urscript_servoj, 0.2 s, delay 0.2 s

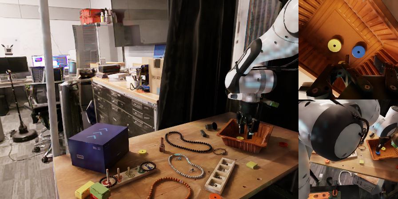R joints -29 24 -17 -111 11 133 -105, 440 -435 62, 0 0 -100, -80 60 0, 54. Camera 128 478 466, 70 -67 -25, -69 -72 -3
servoj([-0.5006, 0.4197, -0.2994, -1.9365, 0.1833, 2.3255, -1.8354])
rq_move(88)

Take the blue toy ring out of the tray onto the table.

servoj([-0.5157, 0.4616, -0.2812, -1.9406, 0.1982, 2.3712, -1.8480])
rq_move(87)
